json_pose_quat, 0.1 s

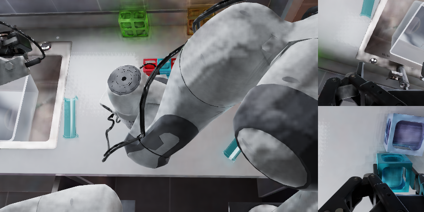R 273 115 31, 0 0 -100, -96 -27 0, 45. L 349 402 314, 27 11 -96, -39 92 0, 88. Camera -2 2 912, 37 7 -92, 2 -100 -7
{"right": {"position": [0.273, 0.115, 0.031], "rotation": [0.001, -0.797, 0.604, 0.001], "gripper": 0.045}, "left": {"position": [0.349, 0.402, 0.314], "rotation": [0.144, -0.196, 0.969, 0.030], "gripper": 0.088}}

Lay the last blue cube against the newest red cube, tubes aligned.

{"right": {"position": [0.277, 0.116, 0.050], "rotation": [0.000, -0.796, 0.606, 0.002], "gripper": 0.004}}
